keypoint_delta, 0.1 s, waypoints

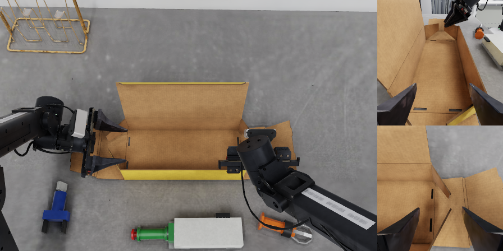R 159 776 330, -1 73 69, 100 1 1, 60. L -147 781 345, 95 32 2, 2 0 -100, 74. Camera 853, 1 89 45, 100 -1 0

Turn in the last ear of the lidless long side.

R502497501493497503502498504 L500501501496510496498505505
